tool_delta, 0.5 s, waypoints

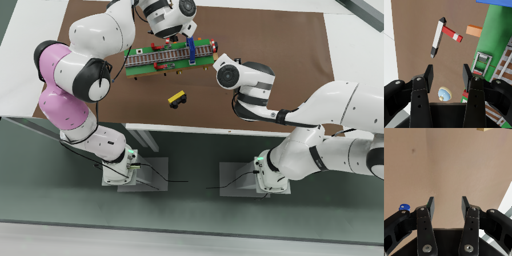R 221 848 513, 30 82 49, -2 -50 86, 45. L -111 881 790, -30 84 45, 24 52 -82, 46. Camera 1042, 1 95 30, 100 -1 0

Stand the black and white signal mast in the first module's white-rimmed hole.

R500500500500500500501 L517436615466463553499
